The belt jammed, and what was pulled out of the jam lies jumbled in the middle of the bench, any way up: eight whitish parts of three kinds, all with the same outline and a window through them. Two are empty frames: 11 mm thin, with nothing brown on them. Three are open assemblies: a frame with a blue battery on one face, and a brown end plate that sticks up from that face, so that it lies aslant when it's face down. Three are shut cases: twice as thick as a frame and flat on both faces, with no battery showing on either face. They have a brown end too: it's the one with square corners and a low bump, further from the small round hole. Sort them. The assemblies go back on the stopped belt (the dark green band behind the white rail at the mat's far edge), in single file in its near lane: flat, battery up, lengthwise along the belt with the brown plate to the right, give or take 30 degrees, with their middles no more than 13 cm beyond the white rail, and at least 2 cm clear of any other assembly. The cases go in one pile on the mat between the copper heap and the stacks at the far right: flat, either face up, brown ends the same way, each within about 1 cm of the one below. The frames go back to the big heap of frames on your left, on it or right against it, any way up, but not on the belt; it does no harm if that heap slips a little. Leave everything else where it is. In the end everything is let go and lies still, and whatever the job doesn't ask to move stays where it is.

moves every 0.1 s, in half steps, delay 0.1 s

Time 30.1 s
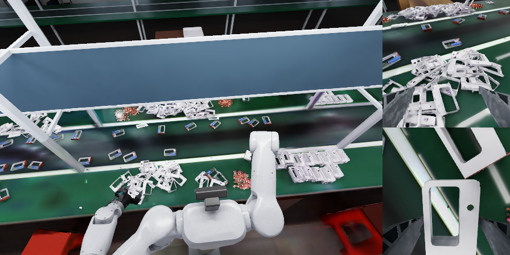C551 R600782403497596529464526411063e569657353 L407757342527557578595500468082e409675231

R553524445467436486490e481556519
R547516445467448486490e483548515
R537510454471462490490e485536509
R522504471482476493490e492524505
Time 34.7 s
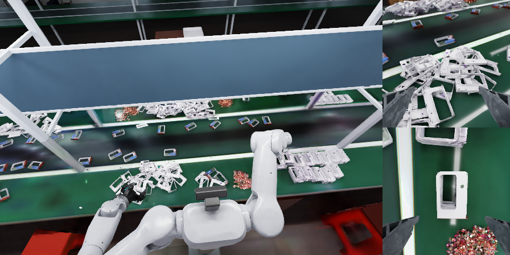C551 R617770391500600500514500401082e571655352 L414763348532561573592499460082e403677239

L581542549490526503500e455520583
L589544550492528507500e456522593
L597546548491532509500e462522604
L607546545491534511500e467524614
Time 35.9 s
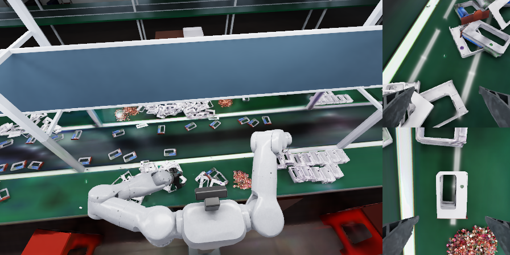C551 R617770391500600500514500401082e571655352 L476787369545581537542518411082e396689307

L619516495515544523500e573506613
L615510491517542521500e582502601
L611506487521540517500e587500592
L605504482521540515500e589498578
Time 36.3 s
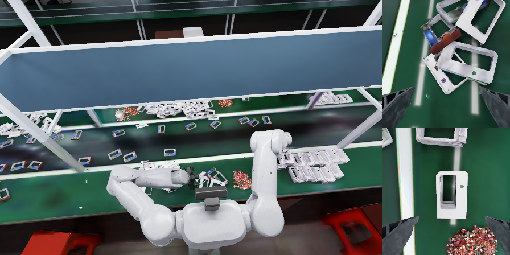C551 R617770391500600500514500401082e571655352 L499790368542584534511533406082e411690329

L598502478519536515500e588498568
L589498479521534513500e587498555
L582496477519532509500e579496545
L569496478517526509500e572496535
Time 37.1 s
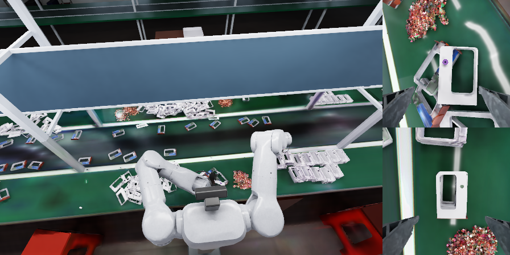C551 R617770391500600500514500401082e571655352 L530789360545581538469554422082e439689347

L508500498e510500503
hold
hold
hold
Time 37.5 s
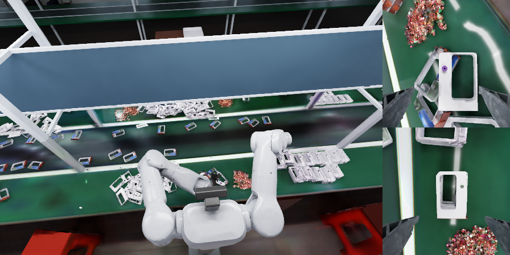C551 R617770391500600500514500401082e571655352 L531789360545581538468555423082e442689347

hold
L500500502500500500460
L500500500500500500460
L500500500500500500472
L500500500500500500491
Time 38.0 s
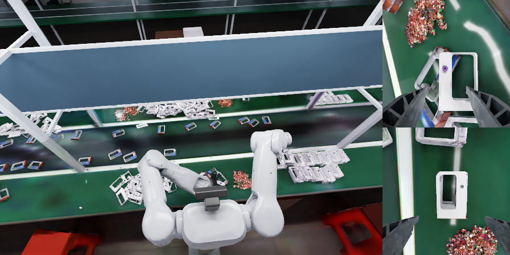C551 R617770391500600500514500401082e571655352 L531789360545581539468555423046e442689348

hold
hold
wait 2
L504506504
L506512506
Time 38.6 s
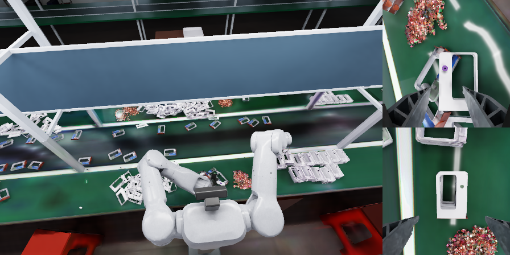C551 R617770391500600500514500401082e571655352 L531789360545581539468555423041e442689348

L507516508
L505518508
L505520510
L505520510
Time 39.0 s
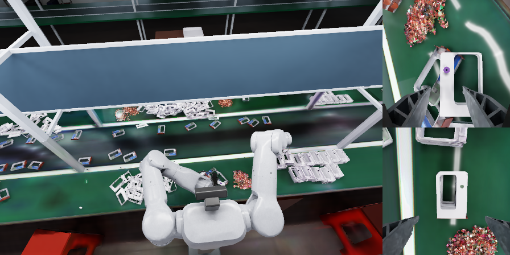C551 R617770391500600500514500401082e571655352 L532792362545580539468555423041e444691348

L507520508500500502500
L507520508
L506516504
L504514504
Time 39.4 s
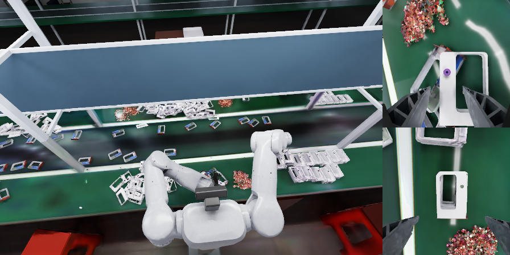C551 R617770391500600500514500401082e571655352 L534795364544581539467555423041e446693348

L502508502500500500460
L500504500500500502460
L500502498500500502473
L498502500500500500480
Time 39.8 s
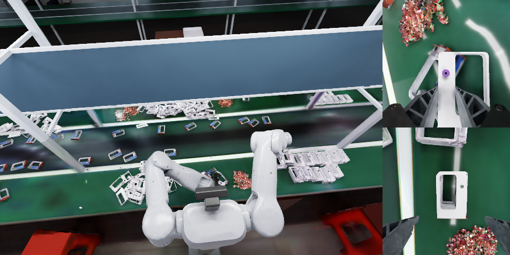C551 R617770391500600500514500401082e571655352 L535796365544581539467555423020e447693348

L498502500498498500480
L498502500498498500480
L498490500
L498476500
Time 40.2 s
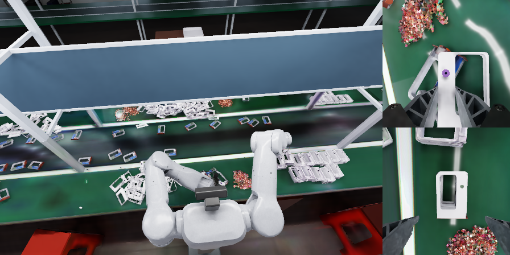C551 R617770391500600500514500401082e571655352 L534797364544581539468555423020e447693348

L496444502
L490418501
L468404504
L448402505
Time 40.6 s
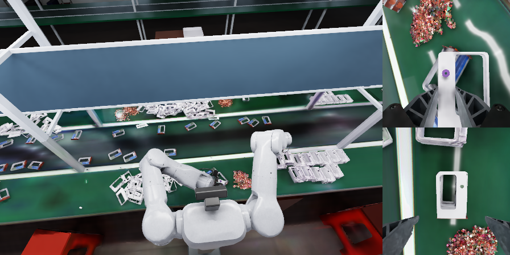C551 R617770391500600500514500401082e571655352 L531783364544581538467554422020e441683347

L441410506
L448416505
L464440504e462440472
L476462505e477458481
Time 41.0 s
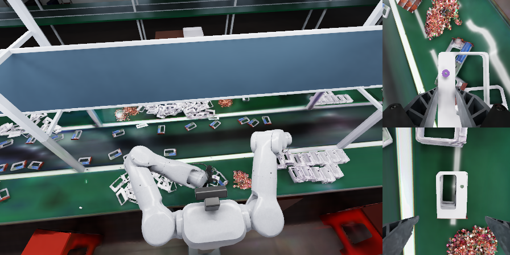C551 R617770391500600500514500401082e571655352 L521769365544581538468554422020e431671343

L488482501
L496494500
hold
hold
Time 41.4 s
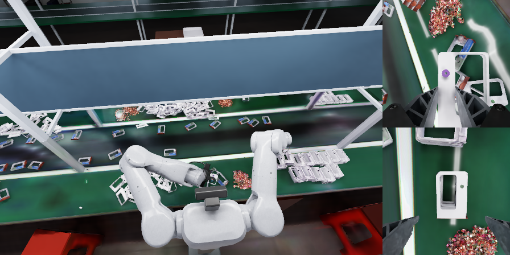C551 R617770391500600500514500401082e571655352 L519765365544581539468555423020e428667340

hold
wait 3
L475510512496492504490e490498495
L405536542483472509490e467494480
L319562573469444514490e436492458
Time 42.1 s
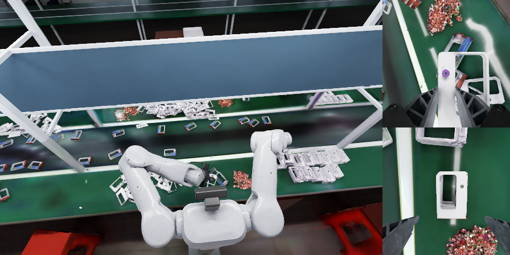C551 R617770391500600500514500401082e571655352 L512769367539585537472548417020e424666337

L249572577457420513490e416494437
L222568549452410503490e409498420
L229556515456408493490e411504410
L266542486463414486490e423510411
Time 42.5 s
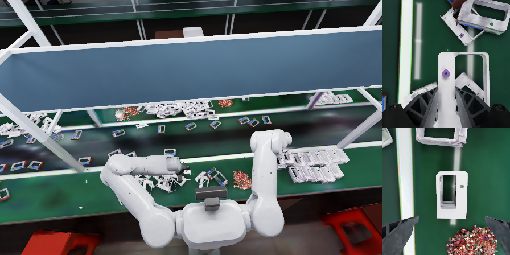C551 R617770391500600500514500401082e571655352 L467782376520595523518520404020e411666327

L323530473473432482490e443512424
L393518479485458487490e467510452
L454506491494482496490e487504481
L490500501
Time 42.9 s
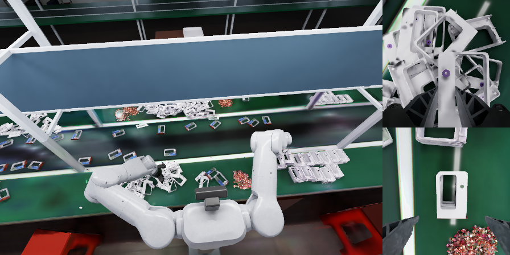C551 R617770391500600500514500401082e571655352 L437787371522597515556500417020e401668314

L498498504
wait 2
L498502502
L500506502
L500508500
L500508500
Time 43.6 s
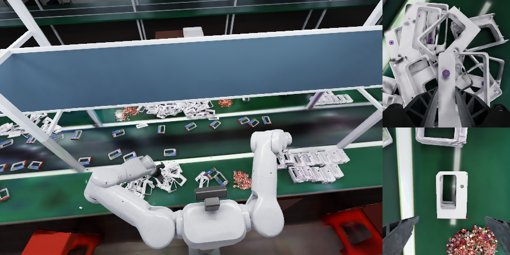C551 R617770391500600500514500401082e571655352 L436788371521597515557500418020e401668314

L500508500
L500508502
L502508502
L502510502
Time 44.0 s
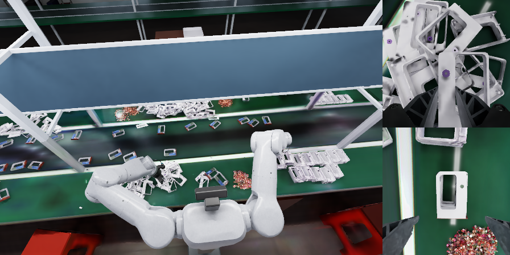C551 R617770391500600500514500401082e571655352 L436789371521597515557500418020e401669315

L500510500
L500508500
L500508500
L502508500
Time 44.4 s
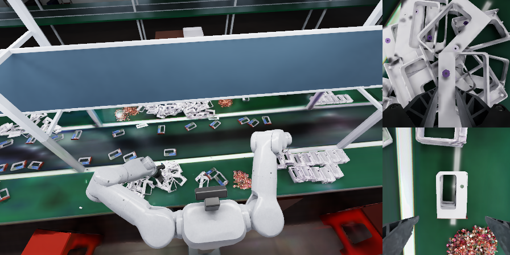C551 R617770391500600500514500401082e571655352 L436791372521597515557500418020e401669316

L500500500
L500500500
hold
hold
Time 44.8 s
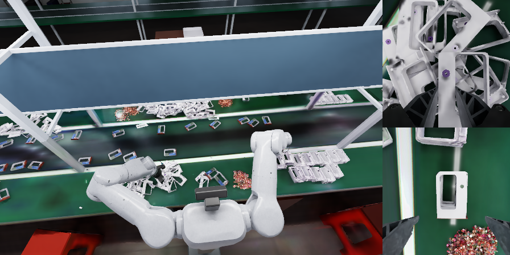C551 R617770391500600500514500401082e571655352 L436791372521597515557500418020e401670316

L500500500500500500514
L500500500500500500513
L500500500500500500510
hold
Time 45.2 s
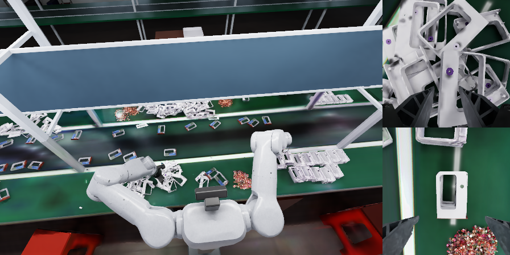C551 R617770391500600500514500401082e571655352 L436791372521597515557500418031e402670316

hold
hold
L496484496500500500512
L492466494500500500512
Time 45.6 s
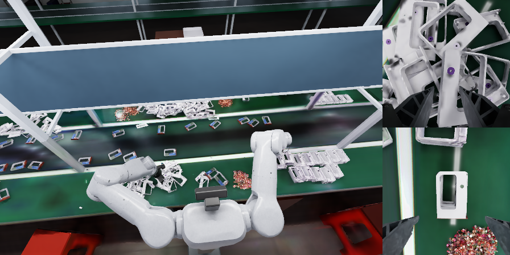C551 R617770391500600500514500401082e571655352 L436790372521597515557500418034e401669315

L474436496502500500534
L458414499502500500528
L460426506502498498527
L469450508504498498514
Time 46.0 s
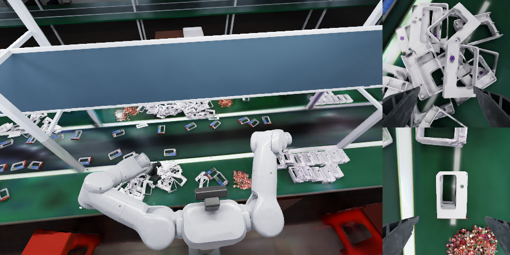C551 R617770391500600500514500401082e571655352 L431778371521597514557499418072e398664307

L482478503502500500507
L494492502
hold
hold
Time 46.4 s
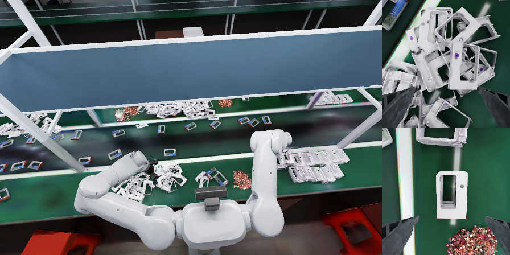C551 R617770391500600500514500401082e572655352 L428774371522596515557500418081e397663304

R486508503502504504500e502500500
R449530509511514515500e506500498
R401556516520530525500e510500499
R361570513522544535500e512500497
R333570506522554539500e516500497
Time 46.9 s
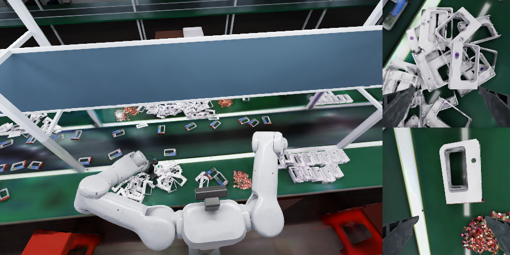C551 R604777395489599512497512401082e573655352 L428774371522596515557500418081e397662303

R326562487516560537500e518500495
R324550459504562532500e518498495
R334536434494558526500e518498493
R347522410485550517500e518498493
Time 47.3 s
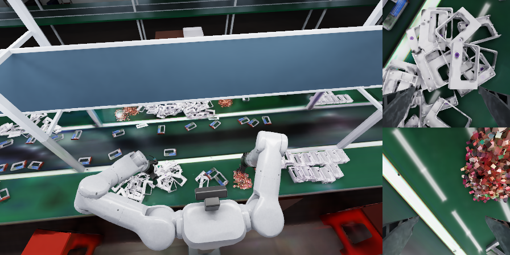C551 R570789392477592530451516414082e576655351 L428774371522596515557500418081e397662303

R368508394479540511500e518498493
R392496395480528507500e514498495
R423492411482516505500e512498495
R453492445488508503500e508498497
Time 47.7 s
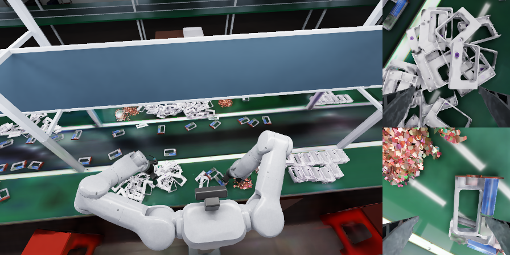C551 R545791370479595523429501430082e579654350 L428774371522596515557500418081e397662303

R481496479494504502500e504500498
R494498496
hold
hold
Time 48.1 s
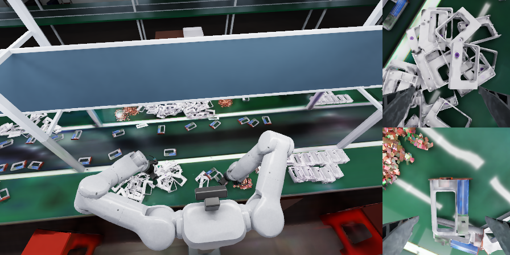C551 R543790367479595521427499431082e580655350 L428774371522596515557500418081e397662303

hold
R498506502
R496512504
R496518504
R496520504
R496522504
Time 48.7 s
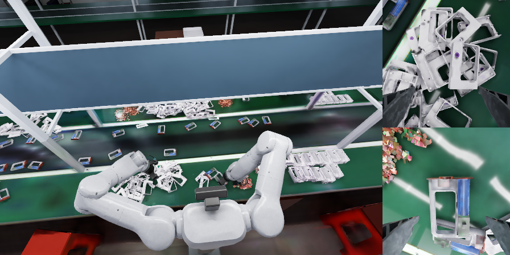C551 R542792368479595521427499431082e579657351 L428774371522596515557500418081e397662303

R496522504500498498500
R496522504
R494522504
R496522504
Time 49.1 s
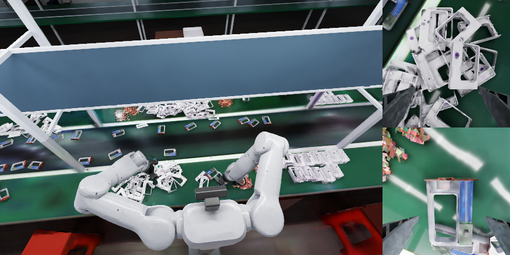C551 R541797369479596521428499431082e577661353 L428774371522596515557500418081e397662303

R496520504
R496516504
R496514502
R498508502502500500467
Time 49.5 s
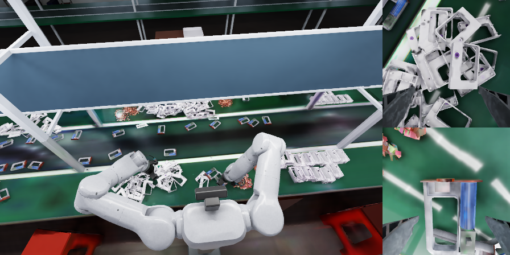C551 R541800369479596521428499431082e577663354 L428774371522596515557500418081e397662303

R498504500500500500467
R498502500500498500481
R498500498500498500487
R498500498500500502487
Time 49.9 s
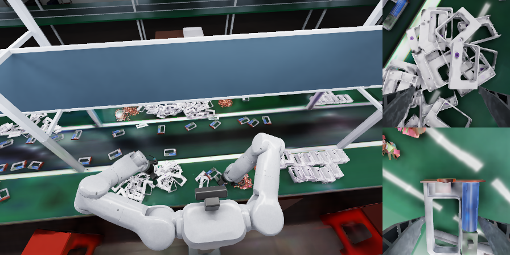C551 R541801370479596521428500431063e576664354 L428774371522596515557500418081e397662303

R498502498500500502487
R500488500
R502474500
R497438510
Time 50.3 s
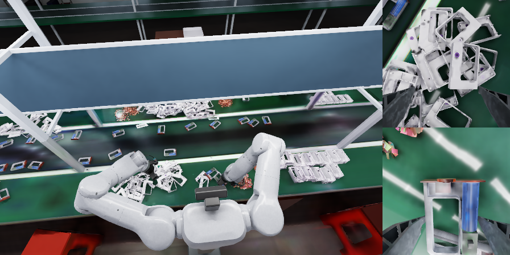C551 R540799369479595521428499430063e577662353 L428774371522596515557500418081e397662303

R495412520
R483404543
R476408557
R479430549
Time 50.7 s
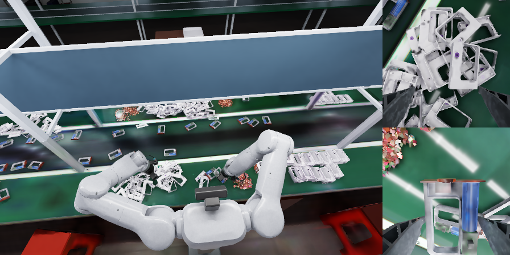C551 R538782374479596519428498431063e578650348 L428774371522596515557500418081e397662303

R486454535
R493478516
R498490508
hold
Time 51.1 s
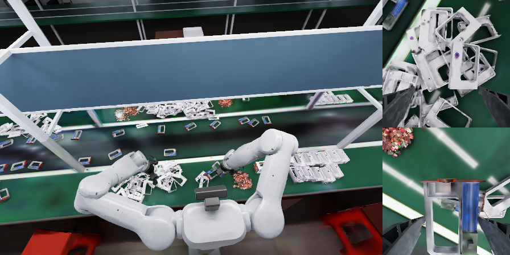C551 R536776378479595521428499431063e578645345 L428774371522596515557500418081e397662303

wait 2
R498500508502498500490e498502502
R493504524504492500490e496508508
R485510545508484500490e491518515
R480514563510476501490e489528521
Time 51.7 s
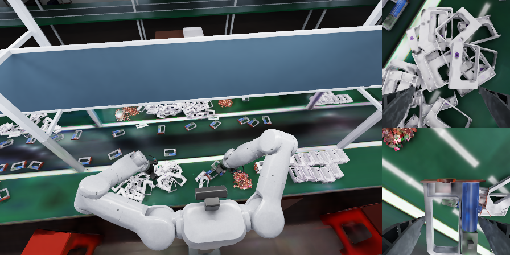C551 R535777382478595522431501428063e577646346 L428774371522596515557500418081e397662303

R477518577512470499490e486538525
R479524587512466497490e484546527
R482530589512462493490e482554529
R490534592515462489490e482560529
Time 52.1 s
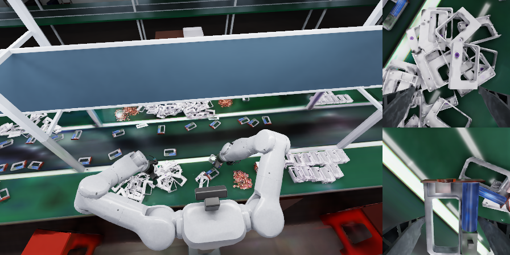C551 R531780398474593524450508414063e575654350 L428774371522596515557500418081e397662303

R498536590513462487490e480564527
R509540585511464483490e480566525
R519542581511466479490e481568521
R527542574509470477490e481568517
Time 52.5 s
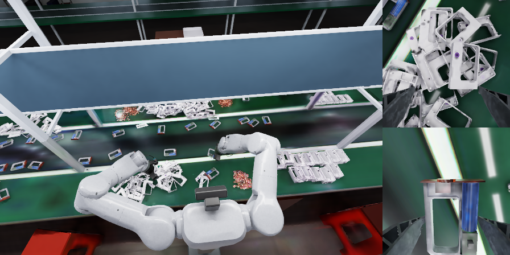C551 R532787416477594526479521405063e571666355 L428774371522596515557500418081e397662303

R536538566507476476490e483564513
R541534557505480476490e483560509
R541530547505484476490e486552505
R538524536505488480490e488544503
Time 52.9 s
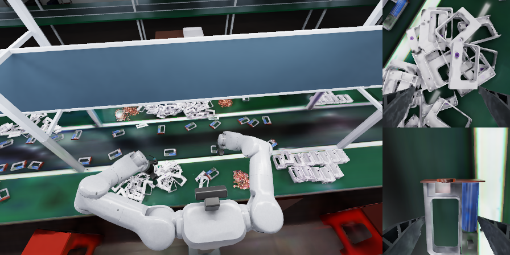C551 R541793429490596528501528404063e568678358 L428774371522596515557500418081e397662303

R528518526503492486490e492534502
R517510515501496490490e494522500
R504504506e498510500
hold
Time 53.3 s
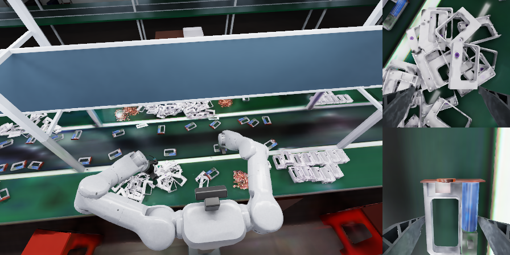C551 R546796434498596529508529405063e567684358 L428774371522596515557500418081e397662303

hold
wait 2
R500508502
R500516504
R498522502
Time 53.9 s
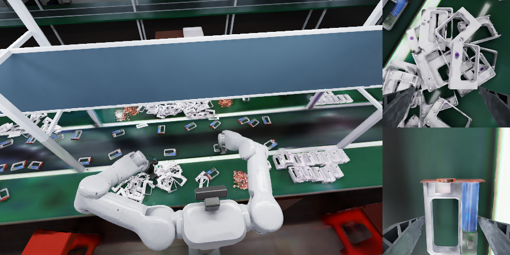C551 R546797434498596529508529405063e566685358 L428774371522596515557500418081e397662303

R496522500
R496518500
R496516500
R498508500500500500514
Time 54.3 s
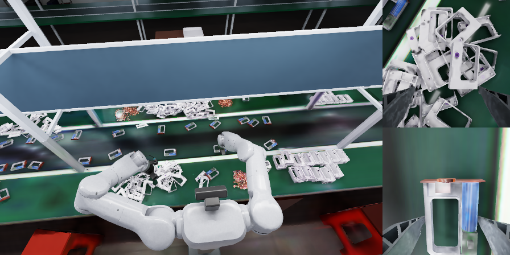C551 R546801434498596529508529405063e565688358 L428774371522596515557500418081e397662303

R498504498500500500512
R498500500500500500508
hold
hold
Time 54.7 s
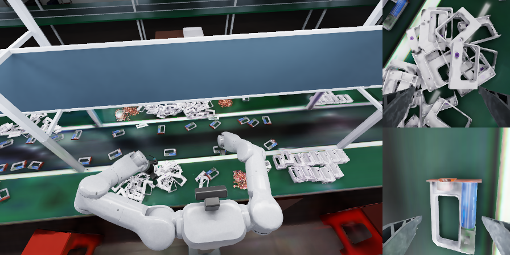C551 R546802434498596529508529405074e565689358 L428774371522596515557500418081e397662303

hold
R498486496
R498474492
R503442482
R506418472
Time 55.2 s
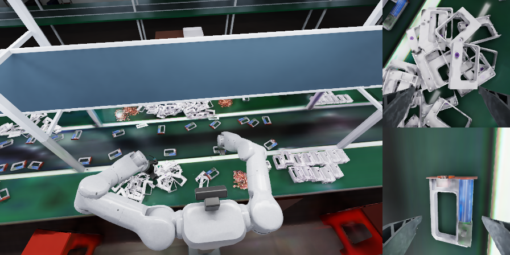C551 R545798432498596528508529405074e566684358 L428774371522596515557500418081e397662303

R506406464502500500507
R508406460502500500507
R508430468500500500505
R507452482
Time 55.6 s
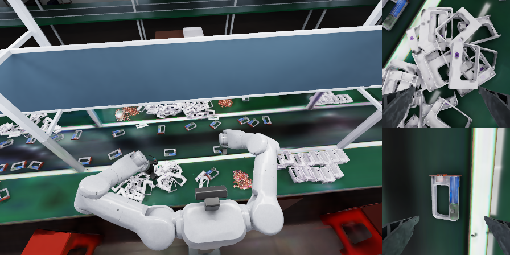C551 R546782425498596529509529405080e573668356 L428774371522596515557500418081e397662303

R506480492
R504494498
R504500498
R504500498
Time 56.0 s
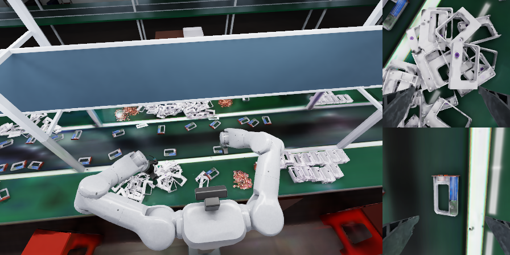C551 R546778423498596529509529405081e575663354 L428774371522596515557500418081e397662303

R504500500
R504500500
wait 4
R487508485496492504500e502502500
R455530445483472509500e504510502
